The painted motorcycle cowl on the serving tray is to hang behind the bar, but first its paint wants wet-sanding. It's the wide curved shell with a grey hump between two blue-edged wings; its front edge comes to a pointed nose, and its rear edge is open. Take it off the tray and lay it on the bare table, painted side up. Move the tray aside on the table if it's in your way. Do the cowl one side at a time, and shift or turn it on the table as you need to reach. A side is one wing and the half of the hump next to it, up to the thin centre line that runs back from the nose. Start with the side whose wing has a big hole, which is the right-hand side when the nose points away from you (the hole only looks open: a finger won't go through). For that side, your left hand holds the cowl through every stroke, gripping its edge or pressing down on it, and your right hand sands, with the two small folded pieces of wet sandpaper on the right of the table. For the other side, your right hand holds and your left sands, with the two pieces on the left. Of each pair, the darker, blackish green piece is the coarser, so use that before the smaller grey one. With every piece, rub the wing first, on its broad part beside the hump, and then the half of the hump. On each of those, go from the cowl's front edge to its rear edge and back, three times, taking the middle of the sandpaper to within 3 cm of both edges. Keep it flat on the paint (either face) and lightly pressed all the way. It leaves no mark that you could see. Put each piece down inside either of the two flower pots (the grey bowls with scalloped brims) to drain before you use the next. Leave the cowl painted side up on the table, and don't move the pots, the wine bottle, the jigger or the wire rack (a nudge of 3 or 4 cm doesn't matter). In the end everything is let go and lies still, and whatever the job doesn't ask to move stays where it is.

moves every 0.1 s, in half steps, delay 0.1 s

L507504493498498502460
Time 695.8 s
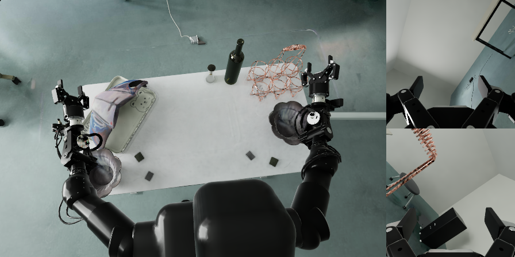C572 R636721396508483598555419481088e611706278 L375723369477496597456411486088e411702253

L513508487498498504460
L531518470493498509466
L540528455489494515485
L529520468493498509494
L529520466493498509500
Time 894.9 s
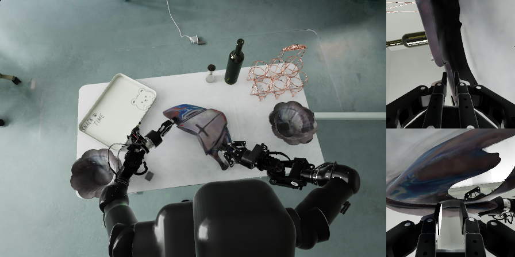C572 R535773312423544547443486419027e626702265 L482775345564521574524403506014e432727248

L501520490496502506490
L501520490498502506490
L501520490498502506490
R506502504502506496490 L501520490498502506490
R509500509507512491490 L501520490496502506490
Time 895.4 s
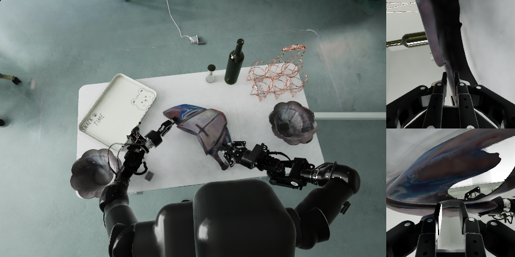C572 R535773312424544547442487419027e626702265 L482775345564521574524403506014e432727248

R513502513504514494490 L501520490496502506490
R513504513500512500490 L501520490496502506490
R515506515498512502490 L501520490498502506490
R518506520498514502490 L501520490498502506490
R520508520498514502490 L501520490496502506490
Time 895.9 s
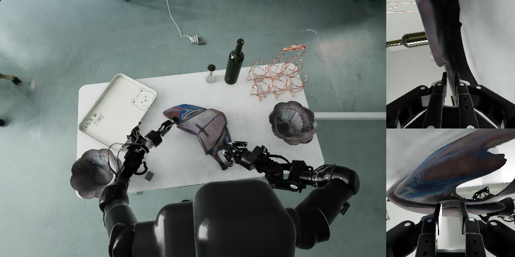C572 R537773314429544554435488425027e626704264 L482775345564521574524403506015e432727248

R522508520496514502490 L501520490496502504490
R522508520496514502490 L501520490496502504490
R522508520496514502490 L501520490496502506490
R523508518494514503490 L501520490496502506490
R523510518494514503490e505510482 L501520490496502506490
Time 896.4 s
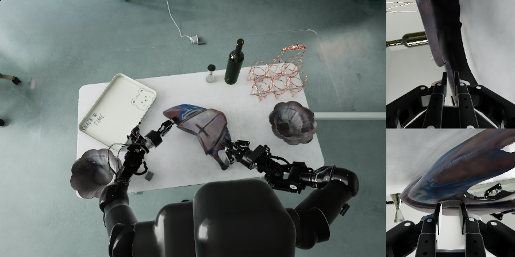C572 R540774317433544559429483432027e626705263 L482775345564521574524403506014e432727248

R523510516494512503490e506510480 L501520490496502506490
R521510512494510505490 L501520490498502506490
R517508507494508503490 L501520490498502506490
R519508510489506507490 L501520490496502506490
R521508512485506515490 L501520490496502506490
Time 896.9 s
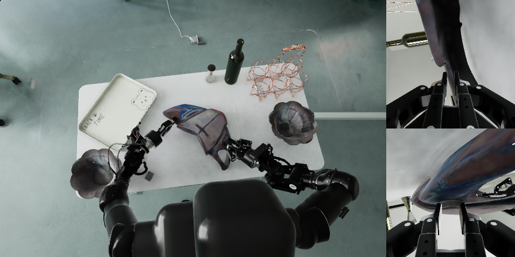C572 R543775319434543561426474438027e626706260 L482775345564521574524403506014e432727248

R521510512489506511490 L501520490496502506490
R517510509496504502490 L501520490496502506490
R512510505 L501520490496502506490
R512510505e503508486 L501520490498502506490
R512508505e503508486 L501520490498502506490
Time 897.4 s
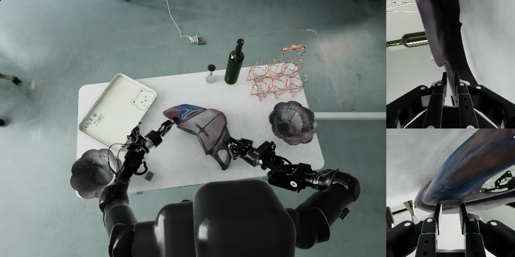C572 R545775321432542560427466441027e627706260 L482775345564521574524403507014e432727248

R508508501 L501520490496502504490
R504506500 L501520490496504504490
R504504500 L501520490496504506490
R504504500 L501520490498502506490
R504504500 L501520490498502506490
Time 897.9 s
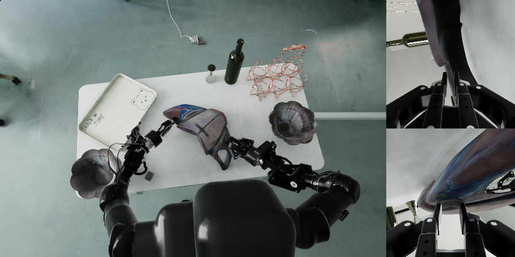C572 R545775321432542560426466441027e627707258 L482775345565521574523403506014e432727249

R502504500 L501520490498502506490
R502504500 L501520490496502506490
R504504500 L501520490496502506490
R504504500 L501520490496502506490
R504504500 L501520490496502506490
R502504500 L501520490496502506490
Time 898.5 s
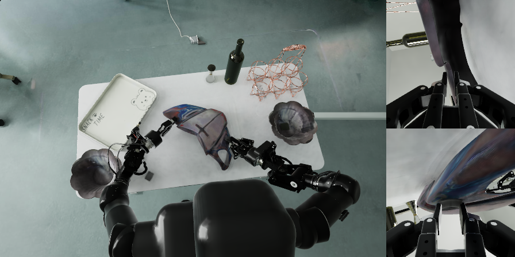C572 R545775321432542560426466441027e627707258 L482775345564521574524403506014e432727248

R498502496498496502490 L501520490496502506490
R495498492500490506490 L501520490498502506490
R489496489504488500490 L501520490498502506490
R485494487507490493490 L501520490496502506490
R481492484507488493490 L501520490496502506490
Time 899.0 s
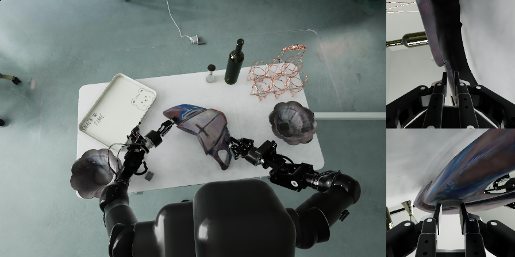C572 R545775320430541558429467437027e627707258 L482775345564521574524403506014e432727248

R477490482506486495490 L501520490496502506490
R479492484506488495490 L501520490496502506490
R479492484506488497490 L501520490496502506490
R479492484504488496490 L501520490498502506490
R477492484504488496490 L501520490498502506490
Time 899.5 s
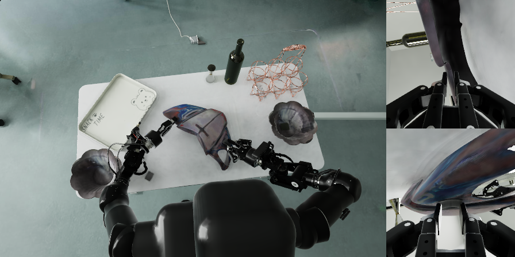C572 R542774317427543554434476429027e627706260 L482775346564521574524403506014e432727248

R479492484504488496490 L501520490496502506490
R481494486504488498490 L501520490496502506490
R479494484502486498490 L501520490496502506490
R481494484502488498490 L501520490496502506490
R481494482502488500490e500502498 L501520490496502506490
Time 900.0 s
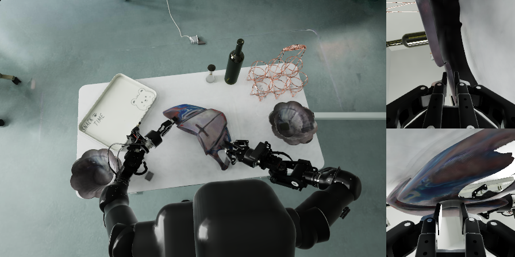C572 R538773314424543548440480422027e627705261 L482775346564521574524403506014e432727248

R481494482502486500490 L501520490498502506490
R483494487502488500490 L501520490498502506490
R483494487502488498490 L503520490496502506490
R481494484502488498490 L503520490496502506490
R481494482504486498490 L501520490496502506490
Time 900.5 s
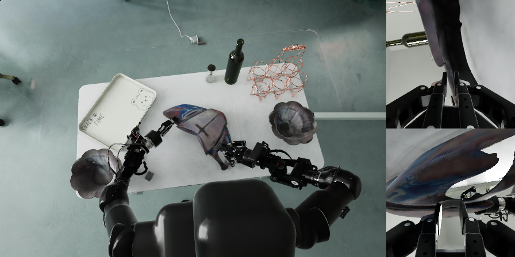C572 R535773311420544541447483417027e627704262 L482775346564521574524403506014e432727248

R482494480506486497490 L501520490496502506490
R481494482506488497490 L501520490496504506490
R481494482506488495490 L501520490498504506490
R483496483506488495490 L501520490498502506490
R484496481509486493490 L503520490496502506490
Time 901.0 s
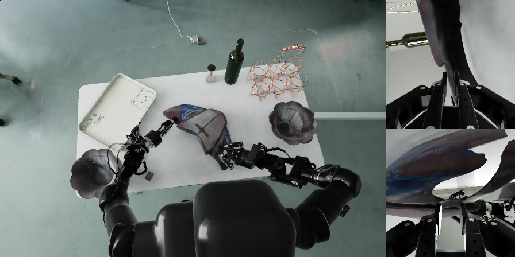C572 R532772308418546536456490411027e627703263 L482775346564521574524403506014e432727249

R484496481509486491490 L503520490496502506490
R484498481507488493490 L501520490496502506490
R486498481507488493490 L501520490496502506490
R486498481506488495490 L503520490496502506490
R486498481506490497490 L503520490496502506490
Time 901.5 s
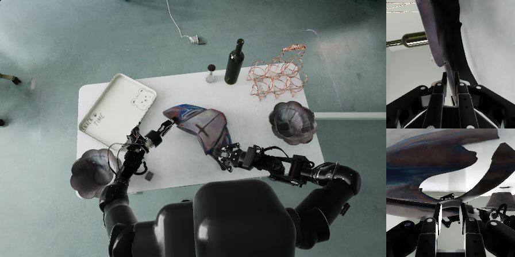C572 R529772304419549531464500407027e626702265 L482775346564521574524403506014e432727248

R489498487504492498490 L503520490496502506490
R489500487509494493490e493490517 L503520490498502506490
R487502485515494487490e490490519 L501520490498502506490
R487500485513494489490 L503520490496502504490
R489502487504496494490 L503520490496502504490
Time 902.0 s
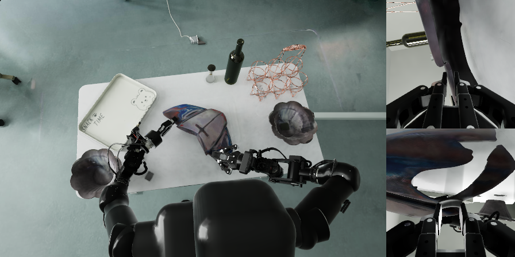C572 R527772301421552532469511405027e625701267 L482775346564521574524403506014e432727248

R495504494 L503520490496502506490
R497504494e493494513 L503520490496504506490
R497504494e493494513 L503520490496504506490
R496502496 L501520490498502506490
R496502496 L501520490498502506490
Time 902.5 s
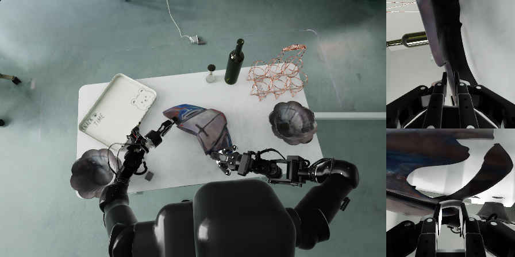C572 R526772301421553532470513405027e624700269 L482775346564521574524403507014e432727248

R498504496 L503520490498502506490
R498504496 L503520490496502506490
R498502496 L503520490496502506490
R498502496 L503520490496502506490
R498504496 L503520490496502506490
R498504496 L503520490496502506490
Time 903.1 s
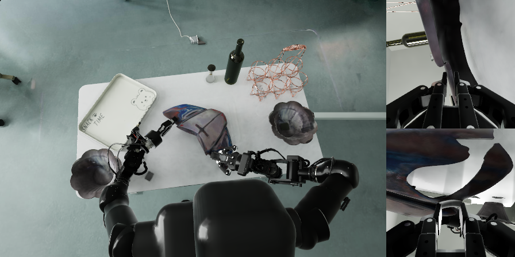C572 R526772301421553532470513405027e624700269 L482775346564521574524403506014e432727248

R498502496 L501520490498502506490
R498502496 L501520490498504506490
R498504496 L503520490496504506490
R498504496 L503520490496502506490
R498502496 L503520490496502506490
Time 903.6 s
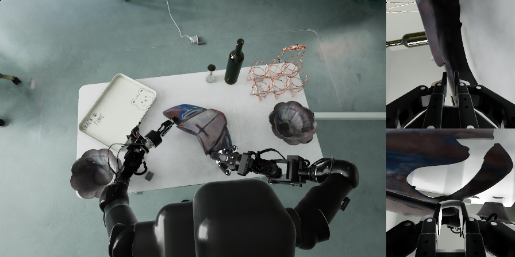C572 R526772301421553532470513405027e624700269 L482775346564521574524403506014e432727248

R502502500504504500490 L503520490496502506490
R505500506506510500490 L503520490496502506490
R507500511500512502490 L501520490496502506490
R511500517496512504490e497494508 L503520490496502506490
R514500521494512505490e495492510 L503520490496502506490
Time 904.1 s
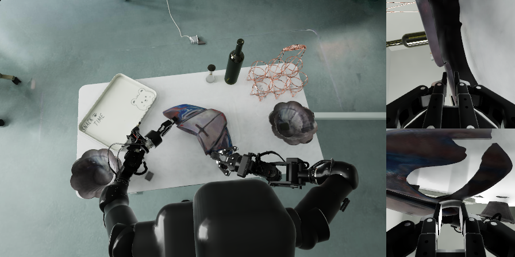C572 R527772301422551536465513407027e624701268 L482775346564521574524403506014e432727248

R514500525496512506490 L503520490498502506490
R516502527495512508490 L501520490498502506490
R518502528493514507490 L501520490496502506490
R520502526494514505490 L503520490496504504490
R520502528494514505490 L503520490496504504490
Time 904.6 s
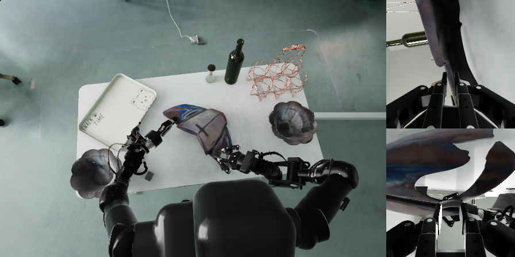C572 R529772304422548540456503410027e624701268 L482775346564521574524403506014e432727248

R520504526494514505490 L501520490498502506490
R520504526494514505490 L501520490497502508490
R520504524494514505490 L501520490496502506490
R522506524496514504490 L503520490496502506490
R500500500500500500490 L503520490496502506490
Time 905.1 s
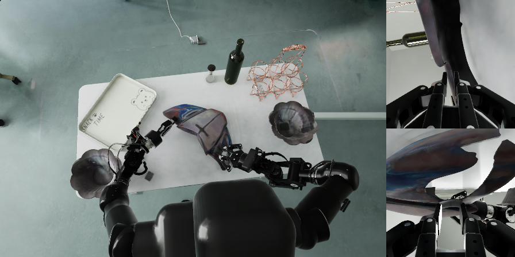C572 R531772307422546543449495414027e625701267 L482775346564521574524403506014e432727248

R500500500500500500490 L501520490496502506490
L501520490496502506490
L501520490496502506490
L501520490496502506490
L501520490496502506490
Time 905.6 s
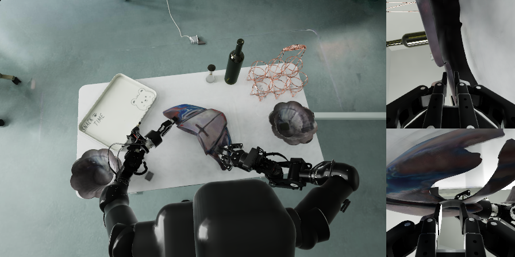C572 R532772308423546544448494415027e625701267 L482775346564521574524403506014e432727248

R500500500500498500490e500498502 L501520490498502506490
R500500500498492500490e500494506 L501520490498502506490
R500500500498488500490e500492506 L503520490496502506490
R500500500500494500490e500496504 L501520490496504506490
L501520490496504506490
L501520490498502506490
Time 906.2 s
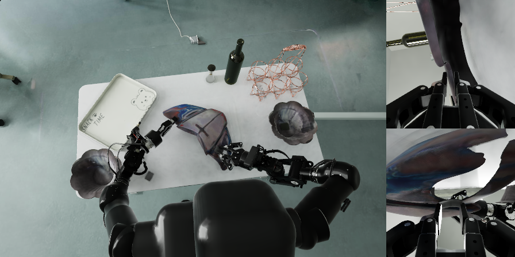C572 R532772308420546540452493412027e625701268 L482775346564521574524403507014e432727248

L501520490498502506490
L503520490498502506490
L501520490496502506490
L501520490496502506490
L501520490496502506490
L501520490496502506490
L501520490498502506490
